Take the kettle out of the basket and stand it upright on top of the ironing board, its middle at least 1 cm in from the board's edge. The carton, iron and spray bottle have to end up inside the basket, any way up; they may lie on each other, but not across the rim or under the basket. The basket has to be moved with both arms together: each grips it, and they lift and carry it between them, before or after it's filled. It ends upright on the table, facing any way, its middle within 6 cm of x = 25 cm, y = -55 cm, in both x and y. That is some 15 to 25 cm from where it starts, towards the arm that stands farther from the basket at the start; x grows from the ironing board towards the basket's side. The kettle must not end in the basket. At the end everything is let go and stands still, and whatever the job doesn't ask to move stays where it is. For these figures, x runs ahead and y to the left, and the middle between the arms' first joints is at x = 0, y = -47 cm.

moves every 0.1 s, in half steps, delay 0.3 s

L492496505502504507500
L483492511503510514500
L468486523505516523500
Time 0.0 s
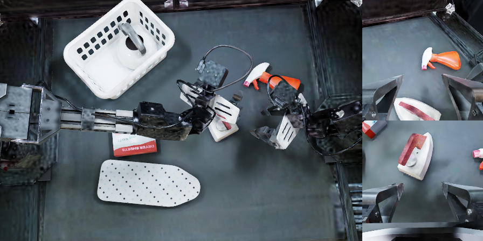C576 R555710305437576517446474420062 L536696325553558561416526549062

L461470531505520527500
R491482501 L457458531505524527500
R482464504 L456458529503526527500
R468462507495504496500 L456462529501526526500
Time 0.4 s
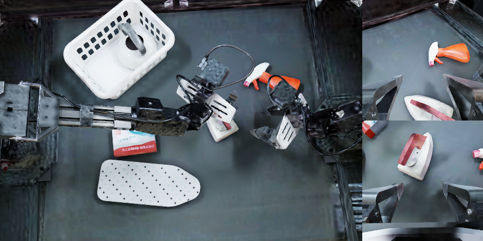C576 R555710305437576517446474420062 L531698328549565559418510557062

R460468511488510491500 L456464529501526526500
R462480512481516481500 L456464529501528526500
R462486510477520475500 L456466527501528526500
R461490509477522470495 L456468529500528523500
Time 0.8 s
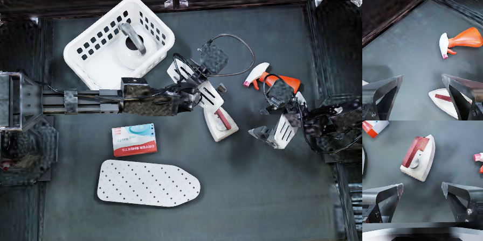C576 R552707305441579516446476420062 L523695334544573552429492570062

R459490508477522470495 L456470527500528523500
R457492508479522471495 L456470527501530522500
R456492510481522470500 L456474527498532523500
R454494511483522470500 L456474527499532521500
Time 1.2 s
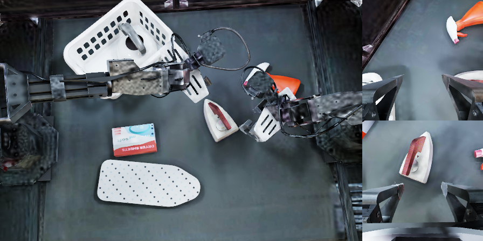C576 R547707307460591511433479429058 L514694339537581545447478582062

R451494512484522469500 L456476529497530520500
R450496514486522469495 L460474528498532518500
R450494514485520471495 L459474530498532518500
R457492512488516479500 L461474531496534516500
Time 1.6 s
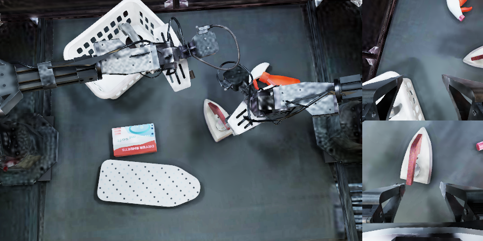C576 R541709307482598505420489441056 L505693344530588537471471591062

R464488511493514485500 L464470529496534516500
R476484508496508494500 L463472531495534513500
R483482507 L466476530495534513500
R488482509499504504500 L464478529495536513500
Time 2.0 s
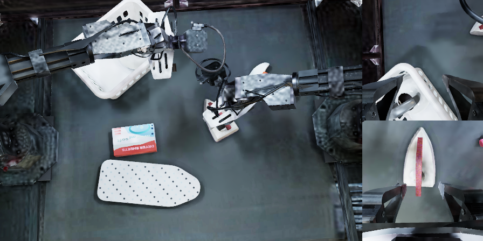C576 R535710309500600500414500448052 L496694349522593529498471596062

R489482507501504504500 L464478529493536512500
R488482509500504506500 L464484529493536512500
R489484507500504506500 L465488532493536512500
R491484507500502506500 L465496532491536512500
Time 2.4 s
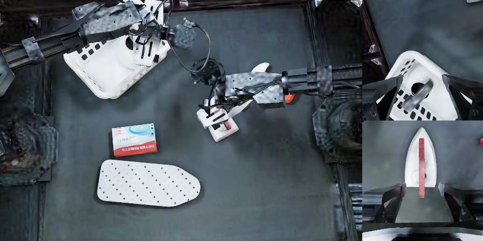C576 R534710308503600499414502449052 L487694354516597520524477594062

R494488504 L466500530490536511500
R496490501 L464504529489536513500
R498494499 L469504527490532511500
R500496500 L482502519492524505500
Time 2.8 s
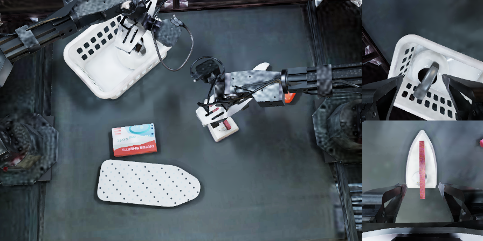C576 R533709309502600499413501451052 L478694360509599512548485586062

L486500514492520504500
L491500514493518502500
L491500514495516502500
L493498512496514501500
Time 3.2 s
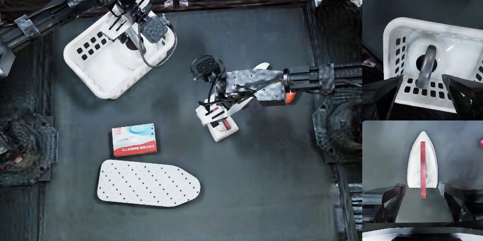C576 R533708309500600499413500451052 L472695363503600505563494577062

L497498509496512501500
L497498509496510499500
L499498508496510499500
L498498510496510499500
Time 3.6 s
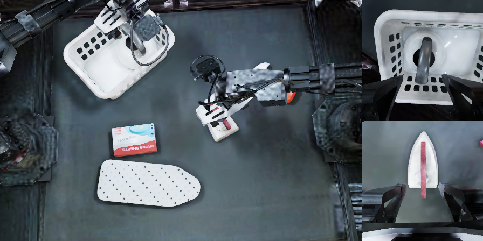C576 R533708309500600499413499451052 L469696365500600502570499571062

L499498508496508499500
L502498505
L508494503
L511494500
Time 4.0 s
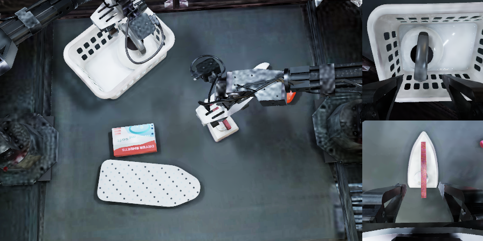C576 R533708309500600499413499451052 L467697367499600500574501567062

L511496500
L513494500
L511494500
L509496499
L506498500
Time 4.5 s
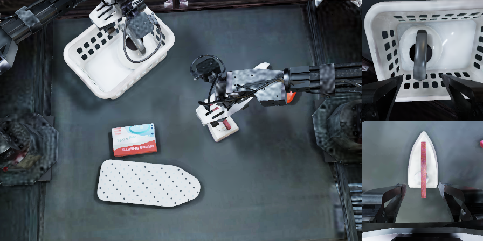C576 R533708309500600499413499451052 L467697367498600499574502567062

L504498499
hold
hold
hold
